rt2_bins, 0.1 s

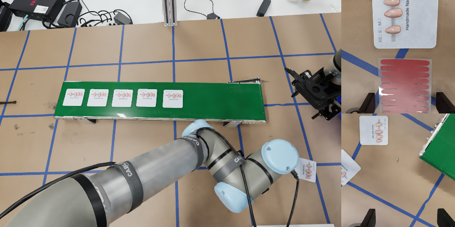R 464 -413 169, -1 1 -100, 88 48 0, 83. L 280 -235 10, 0 0 -100, -88 -48 0, 79. Camera 173 -22 811, 41 4 -91, -2 -100 -5

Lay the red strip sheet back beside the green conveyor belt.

0 128 128 128 128 128 128 14 128 128 128 128 128 128 32
